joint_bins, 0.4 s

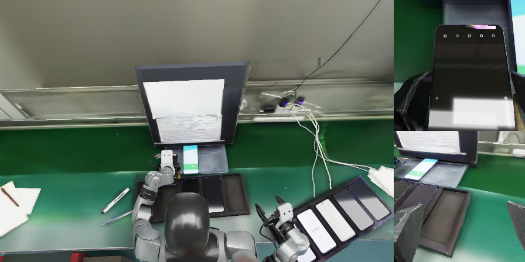R joints 16 -15 -70 -39 24 47 80, 168 -276 171, 88 39 -26, 39 -92 -7, 80. L joints -47 27 -14 3 -79 64 63, 383 118 61, 67 3 -74, 3 -100 -1, 75. Camera -113 -19 1086, 56 1 -83, -1 -100 -2

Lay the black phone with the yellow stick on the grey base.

128 128 128 128 128 128 128 255 112 127 122 155 137 127 111 110
